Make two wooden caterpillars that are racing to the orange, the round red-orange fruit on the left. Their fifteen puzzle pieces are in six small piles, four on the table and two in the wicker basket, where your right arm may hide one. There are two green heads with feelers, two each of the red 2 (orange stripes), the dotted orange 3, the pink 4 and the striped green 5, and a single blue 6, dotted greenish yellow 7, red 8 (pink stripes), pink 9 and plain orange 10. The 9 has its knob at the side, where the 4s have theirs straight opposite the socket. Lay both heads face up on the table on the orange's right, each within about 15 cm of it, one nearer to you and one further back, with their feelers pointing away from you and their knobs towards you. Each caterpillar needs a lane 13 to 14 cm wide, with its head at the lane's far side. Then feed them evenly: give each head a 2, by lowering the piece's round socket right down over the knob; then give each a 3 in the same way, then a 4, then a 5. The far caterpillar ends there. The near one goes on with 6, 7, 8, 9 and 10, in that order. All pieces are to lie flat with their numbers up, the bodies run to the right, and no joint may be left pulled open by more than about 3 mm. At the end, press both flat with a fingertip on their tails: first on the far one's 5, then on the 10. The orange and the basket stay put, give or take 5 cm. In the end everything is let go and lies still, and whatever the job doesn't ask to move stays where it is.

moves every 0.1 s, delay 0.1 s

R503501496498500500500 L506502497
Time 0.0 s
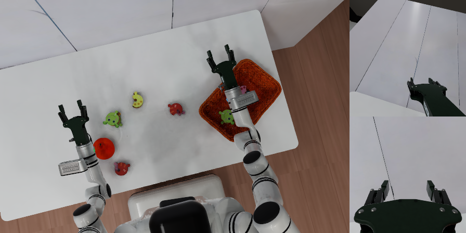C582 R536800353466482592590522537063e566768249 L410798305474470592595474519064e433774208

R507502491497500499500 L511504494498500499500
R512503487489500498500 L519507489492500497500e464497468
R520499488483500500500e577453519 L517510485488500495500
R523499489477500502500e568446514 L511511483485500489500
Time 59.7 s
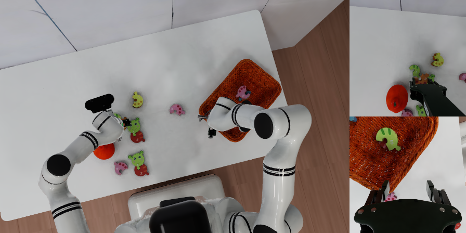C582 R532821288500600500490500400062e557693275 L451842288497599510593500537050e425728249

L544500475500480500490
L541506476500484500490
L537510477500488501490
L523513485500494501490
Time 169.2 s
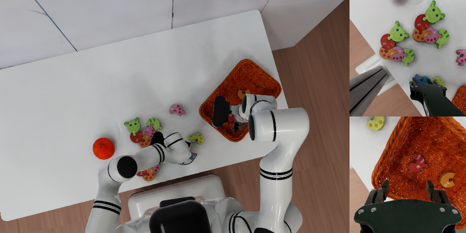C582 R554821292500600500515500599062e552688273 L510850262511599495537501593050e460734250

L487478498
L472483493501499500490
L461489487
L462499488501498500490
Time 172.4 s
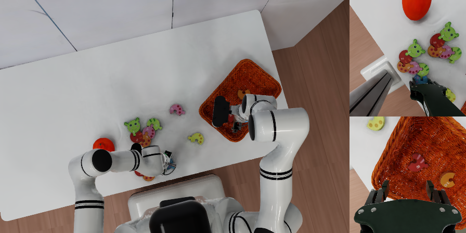C582 R554821292500600500515500599062e552688273 L492849253511599495535500594050e445728253

hold
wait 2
L500502500
L500503500
L500504499
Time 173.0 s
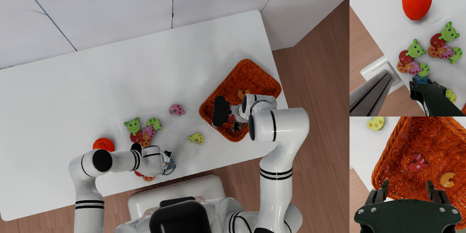C582 R554821292500600500515500599062e552688273 L492850253511599495535500594050e446729253

L500504500
L500504500
L500503500
L500502499500501500514
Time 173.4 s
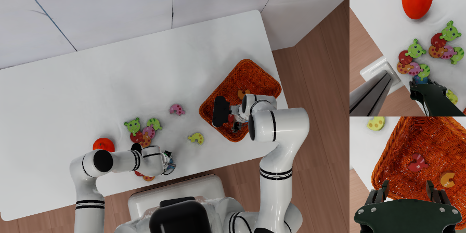C582 R554821292500600500515500599062e552688273 L492851253511599496535500594050e446730253

L500501499500500500506
hold
hold
hold
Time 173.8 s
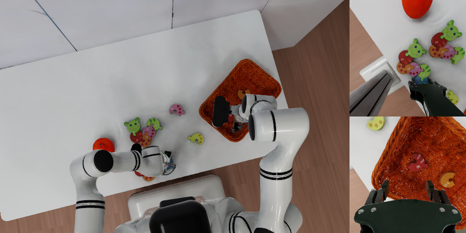C582 R554821292500600500515500599062e552688273 L492852253511599496535500594056e446730253

hold
L500499500
L500497501
L500495502
L500493502
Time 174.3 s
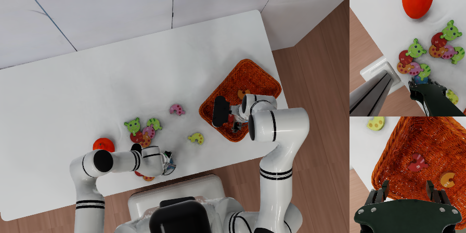C582 R554821292500600500515500599062e552688273 L492851253512599496535500594055e446729253

L499491502
L499489502
L502484505
L505480507500498500500
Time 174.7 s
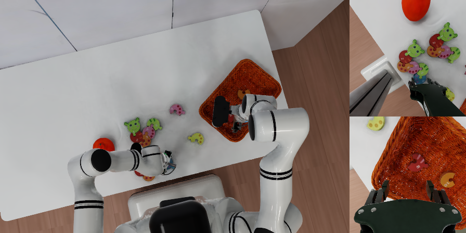C582 R554821292500600500515500599062e552688273 L493846254512599495535500594055e446726254

L513484512502487499500
L519489515503478498500
L525493518504476496508
L526496519504472495508
